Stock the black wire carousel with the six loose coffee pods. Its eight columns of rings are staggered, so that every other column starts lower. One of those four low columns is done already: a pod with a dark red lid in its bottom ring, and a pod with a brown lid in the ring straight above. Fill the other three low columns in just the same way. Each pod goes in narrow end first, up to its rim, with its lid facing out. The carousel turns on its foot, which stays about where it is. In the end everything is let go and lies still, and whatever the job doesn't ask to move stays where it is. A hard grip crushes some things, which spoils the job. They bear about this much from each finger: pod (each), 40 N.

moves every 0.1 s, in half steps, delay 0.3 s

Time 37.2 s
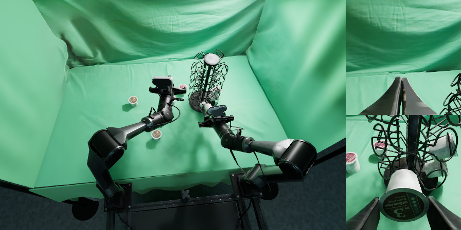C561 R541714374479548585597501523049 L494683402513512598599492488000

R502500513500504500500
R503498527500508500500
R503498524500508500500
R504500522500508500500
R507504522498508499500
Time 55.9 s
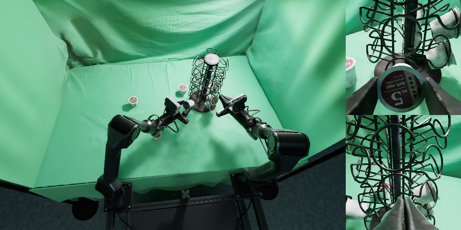C561 R553702389449515585586500552000 L516727392574518565566498425049

L511498512
L506496511
L505496510
L502496507
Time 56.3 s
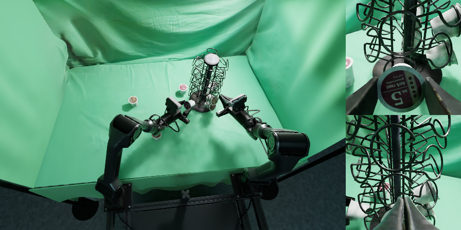C561 R553702389449515585586500552000 L517728393574518565566498425049

L502496507
L502496507
L502496507
L500496506
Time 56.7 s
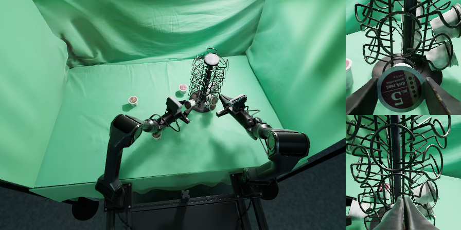C561 R553702389449515585586500552000 L518728394574517565566498425049

L499498504
hold
hold
hold
L503502508500504500500
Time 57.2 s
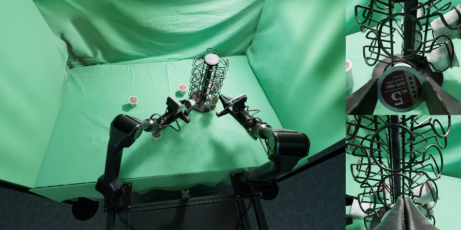C561 R553702389449515585586500552000 L518728394574518565566499425049

L508506515500506500500
L507508519500506500500
L504508514
L504508511500506500500
L506508511
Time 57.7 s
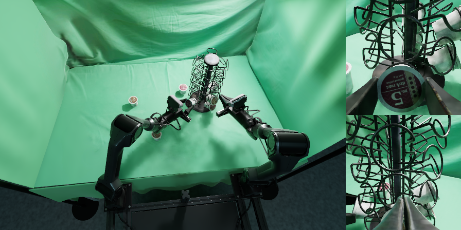C561 R553702389449515585586500552000 L519728396575517564565499424049

L508510512500506500500
L508508512
L503506508
L499504504
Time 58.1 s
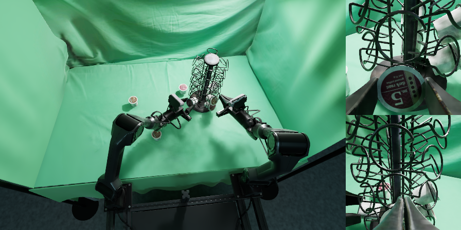C561 R553702389449515585586500552000 L521729398577517562563499422049

L496502502
L496502502
L496502502
L496502502
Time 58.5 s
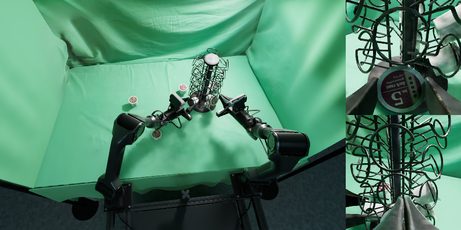C561 R553702389449515585586500552000 L522730399577517561562499421049

L496502502
hold
hold
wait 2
L500500500501500498526
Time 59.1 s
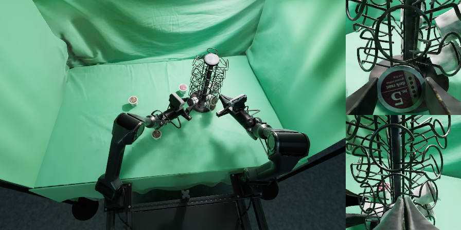C561 R553702389449515585586500552000 L521730399578517561562499421049

L500500500501500498526
L500498500501500498515
hold
hold
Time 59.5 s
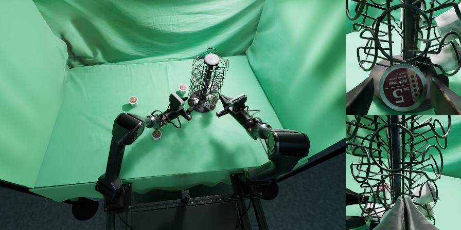C561 R553702389449515585586500552000 L521731399578517561562499421073

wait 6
L486492483499494502500
L470482464499486502500
L454476452487484502500
L448470450478484504500
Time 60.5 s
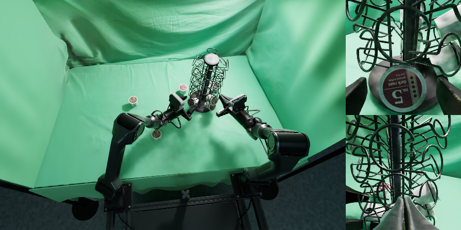C561 R553702389449515585586500552000 L521730398577517561562499422074

L453480462466484503500
L458496472456480505500
L466508476452480504500
L468514475452478504500
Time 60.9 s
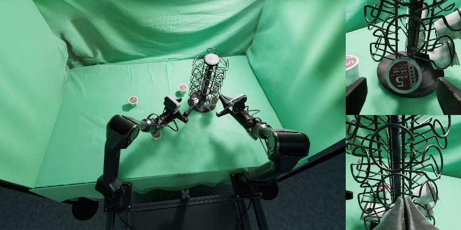C561 R553702389449515585586500552000 L513725392571523566569494428074

L468514475452478504500
L470516474453478502500
L469514471453476502500
L469512471455476501500
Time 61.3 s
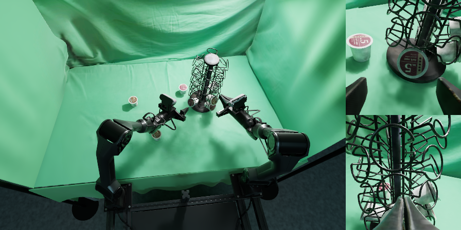C561 R553702389449515585586500552000 L507725390562541567578479441074

L471508470455474501500
L469504471456474499500
L471500470457474500500
L469498468459474499500
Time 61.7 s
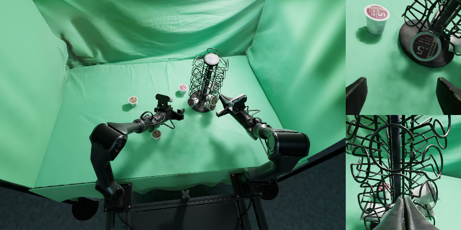C561 R553702389449515585586500552000 L501727386552558563585467460074

L469498465459474502500
L470496464459474502500
L470496461460472500500
L470496458460470500500
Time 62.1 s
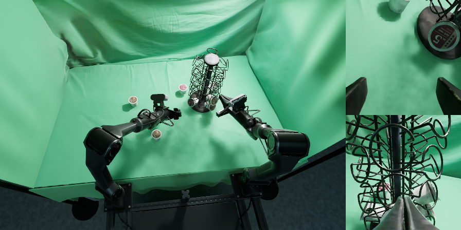C561 R553702389449515585586500552000 L495727382542571556590461481074

L468496457460470500500
L467494456461470503500
L467494453461472503500
L465494454461470503500
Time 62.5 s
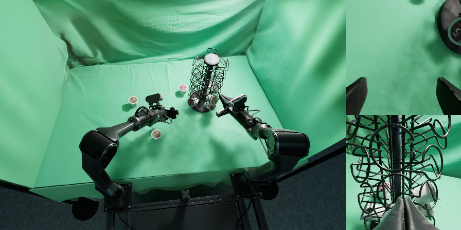C561 R553702389449515585586500552000 L490727377533582546592460506074

L464496453461470503500
L464496450459468504500
L462498449461468506500
L463498447461468506500
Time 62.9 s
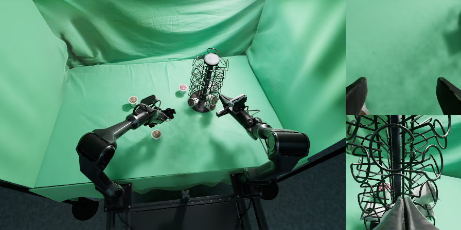C561 R553702389449515585586500552000 L485726370525591533590465528074

L467496450462472507500
L473496455468476507500
L477496459472480505500
L485496471480486504500
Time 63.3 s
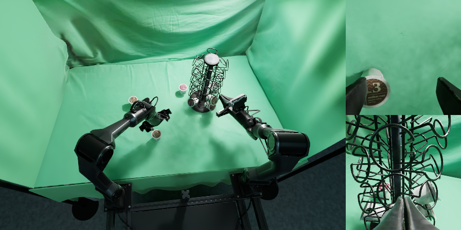C561 R553702389449515585586500552000 L479726363517597517584476549074

L487496475483488504500
L488496477486490504500
L487498475483490504500
L485498474483488504500
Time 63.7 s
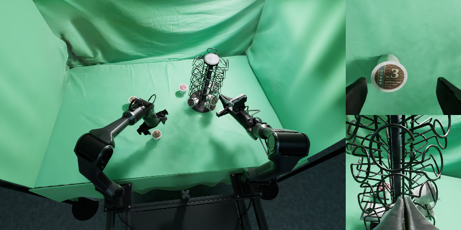C561 R553702389449515585586500552000 L476725359514599509579484559074

L487496475483488504500
L488498477483490504500
L493498481487494502500
L495500485490496502500
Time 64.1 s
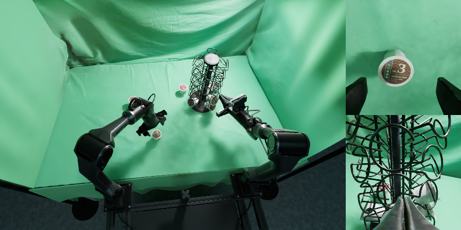C561 R553702389449515585586500552000 L475725357512599503576489564074

L496502489493498502500
L496500489495498503500
L496500489
L496502489
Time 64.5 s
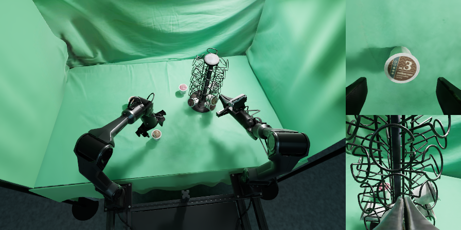C561 R553702389449515585586500552000 L474725356512599501574491566074

L495500493
L498500496
hold
hold
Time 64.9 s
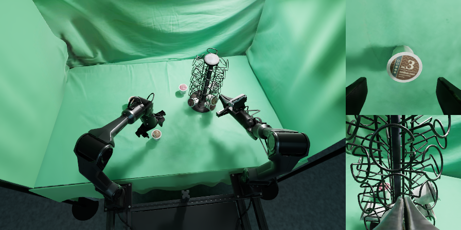C561 R553702389449515585586500552000 L474725355511599499574493567074

hold
L506520502497500500500
L510534506495502503500
L512540508495502503500
L515534507496500502500
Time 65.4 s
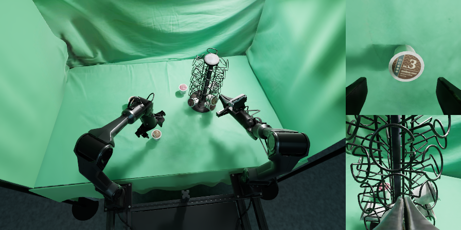C561 R553702389449515585586500552000 L474725355510599498574494567074

L513526506497500500500
L512522505
L510520504500502500500
L510518501500502500500
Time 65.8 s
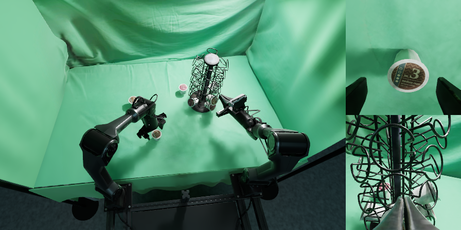C561 R553702389449515585586500552000 L474731355507599493574500568074

L508518499499502502500
L508518499
L508516499499500502500
L507510501
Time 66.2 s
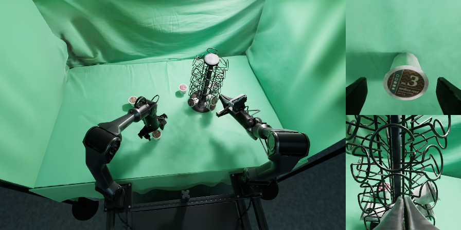C561 R553702389449515585586500552000 L475734355506599491574501568074

L506506500
L506502502
L506500502
L506500502
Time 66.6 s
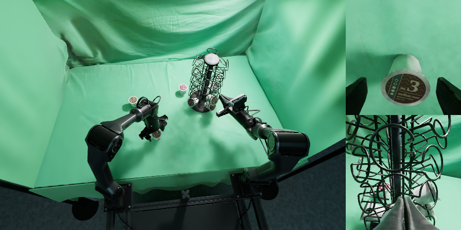C561 R553702389449515585586500552000 L475736355505599490573503568074

L506500502
L504500501
hold
hold
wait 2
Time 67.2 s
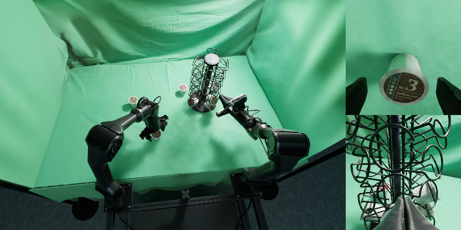C561 R553702389449515585586500552000 L476736355506599491574502568074

L500500500500500500495
L500500500498500499495
L500500500500500500492
L500500500500502500492
L500500500500500500492
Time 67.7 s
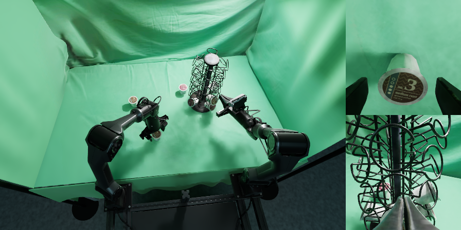C561 R553702389449515585586500552000 L476736355506599491574502568070

L500500500500500500492
L500500500500500500492
L500500500500502500492
L500500500500500500492
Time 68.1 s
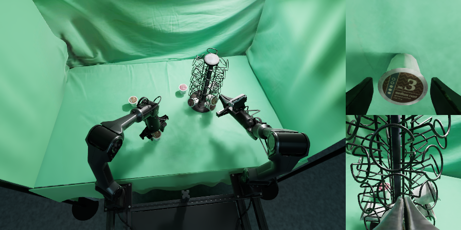C561 R553702389449515585586500552000 L476736355506599491574502568058

L500500500500500500492
L500500500500500500492
L500500500500500500495
L500500500500500500495
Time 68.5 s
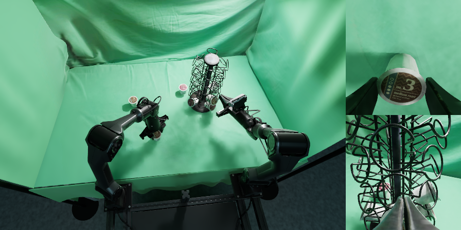C561 R553702389449515585586500552000 L476736355506599491574502568050

L500474500500500500506
L499448502
L504430511510508498500
L507422519520514499500
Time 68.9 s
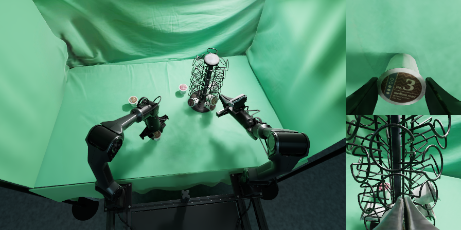C561 R553702389449515585586500552000 L476736355506599491574502568049

L514440530530520499500
L518460537536526502500
L522474542538528501500
L525480548540530500500
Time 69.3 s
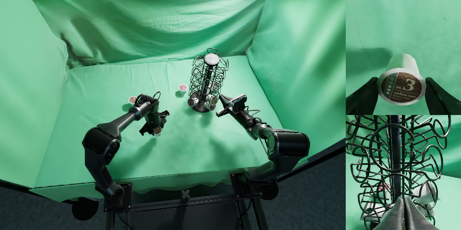C561 R553702389449515585586500552000 L478726358507600499577495563049

L523484546540530500500
L523488544540530500500
L523488541538532501500
L526488541538532501500
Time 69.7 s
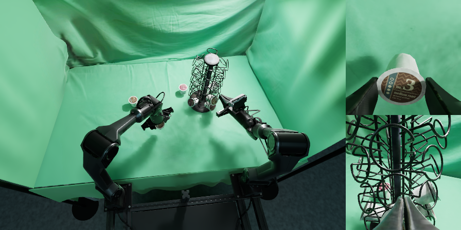C561 R553702389449515585586500552000 L482723365508598518586484548049

L527486539538532501500
L527484539538532501500
L528484538538534501500
L531482537538534501500
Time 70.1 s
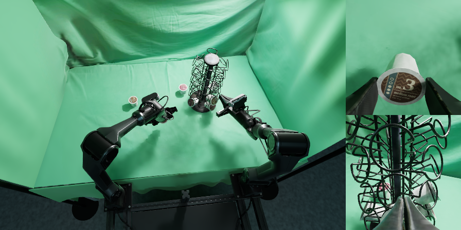C561 R553702389449515585586500552000 L486722372512593536593477529049

L532482536536536502500
L532480533536536502500
L532482530536538502500
L532486530533536502500
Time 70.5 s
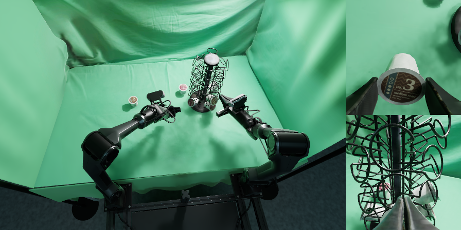C561 R553702389449515585586500552000 L491721378519584551596474506049

L533486529533538502500
L529488528533536502500
L529488525530538502500
L527488524528538501500
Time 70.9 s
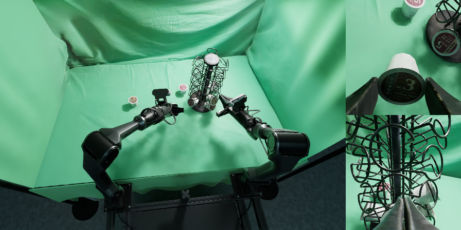C561 R553702389449515585586500552000 L497718383531574560595475481049

L527486521528538501500
L527486518528538501500
L525486514528540501500
L525486511526540501500
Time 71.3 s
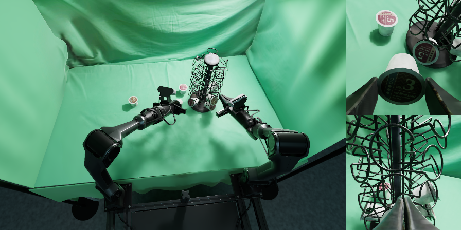C561 R553702389449515585586500552000 L502715387544563563588481457049

L525486508526542501500
L523486504524540500500
L523480504524540500500
L522474505525542498500
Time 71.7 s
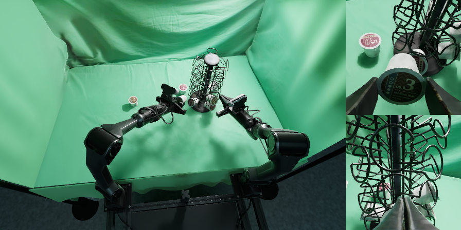C561 R553702389449515585586500552000 L506714390558554560576490436049

L515478505517528499500
L506486502510516498500
L500492503
L499494504
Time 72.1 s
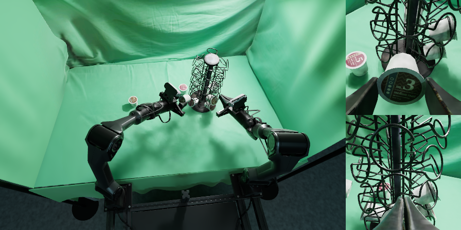C561 R553702389449515585586500552000 L510711390571548552560498420049

L498494506
L498494506
L499494504
L500494503
